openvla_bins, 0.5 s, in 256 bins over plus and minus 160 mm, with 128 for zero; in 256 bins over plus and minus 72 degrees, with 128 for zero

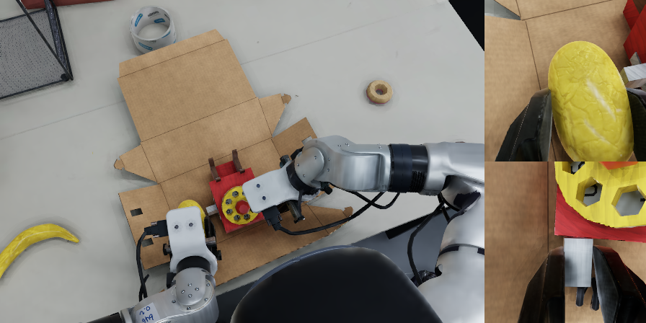R 51 77 676, -39 48 79, -39 -86 33, 16. L -82 98 655, -13 -50 86, 99 -15 6, 39. Camera 674, 0 -36 -93

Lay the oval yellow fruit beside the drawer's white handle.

128 128 128 128 128 128 0 129 128 128 128 128 128 0
